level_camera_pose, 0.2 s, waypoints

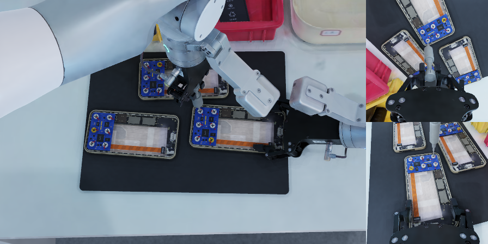R 71 837 268, -82 54 20, 23 -1 97, 63. L -45 745 307, 0 100 0, -57 0 -82, 15. Camera 861, -8 94 32, 100 8 0
R518709317418554520523499597063 L489686327500600500443500418015

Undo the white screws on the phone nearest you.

R518710317418554520524499597062 L488687326500600500473500404000
